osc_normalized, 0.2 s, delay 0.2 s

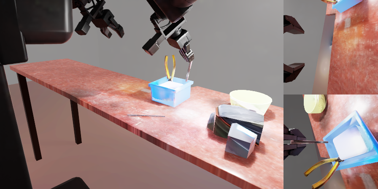R 456 -136 167, 61 -10 -78, 25 96 8, 9. L 335 187 232, 67 5 -74, -18 98 -11, 71. Camera -224 -650 337, 60 71 -37, 76 -65 0

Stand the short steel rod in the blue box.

[-0.011, 0.004, -0.092, 0.000, 0.000, 0.000, 1.00, 0.000, 0.000, 0.000, 0.000, 0.000, 0.000, -0.35]
